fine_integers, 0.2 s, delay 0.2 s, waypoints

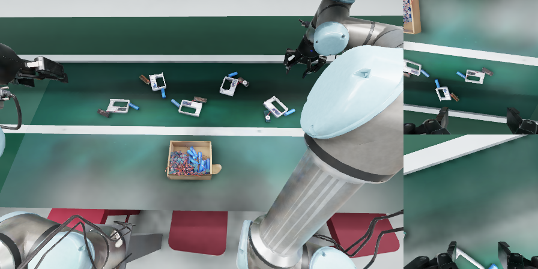R 663 -356 117, 0 0 -100, -29 -96 0, 60. L 390 371 373, 43 0 -90, -13 99 -6, 79. Camera 79 -25 766, 42 4 -91, 5 -100 -2
66256,-35582,11692,31083,-4534,-26,5972,38995,37133,37338,-1991,26914,-393,7926

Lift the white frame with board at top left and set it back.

66269,-35596,11707,31057,-4603,-14,5988,45260,38027,22830,-9685,27068,-1280,5776
